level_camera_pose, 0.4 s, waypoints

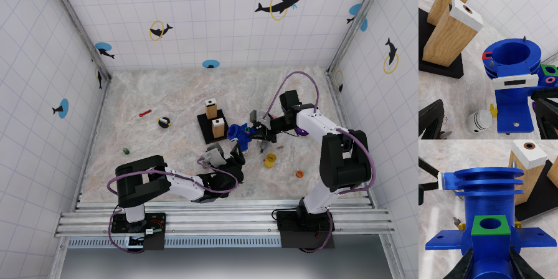R 128 821 483, -80 60 6, 8 2 100, 26. L 40 829 420, 20 23 95, 75 -66 0, 77. Camera 945, -4 87 49, 100 4 0
R532705371420560506508502600026 L510707355520523595575434500077

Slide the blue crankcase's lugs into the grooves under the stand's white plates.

R527711367413550499499501600000 L509705355516519597570429502076
